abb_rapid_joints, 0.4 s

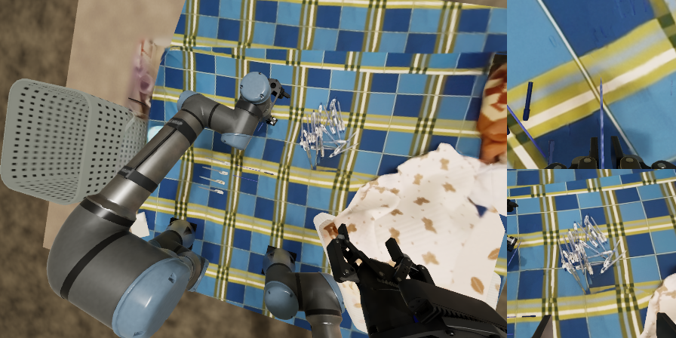R joints -72 -52 -111 -78 80 17, 370 -318 438, 51 -2 -86, -3 -100 0, 88. L joints -102 -124 -87 -59 90 8, 629 -25 54, 0 0 -100, -35 -94 0, 15. Camera 465 -113 781, -7 11 -99, 23 -97 -12
T_ROB_R: MoveAbsJ [-72.4,-52.3,-111.1,-77.7,80.5,16.6], vmax, fine, tool0;
T_ROB_R: g_MoveTo 87.6;
T_ROB_L: MoveAbsJ [-102.5,-123.9,-87.2,-58.9,90.0,7.9], vmax, fine, tool0;
T_ROB_L: g_MoveTo 14.6;

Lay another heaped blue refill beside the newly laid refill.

T_ROB_L: MoveAbsJ [-102.5,-126.7,-89.0,-54.4,90.0,7.8], vmax, fine, tool0;
T_ROB_L: g_MoveTo 14.9;
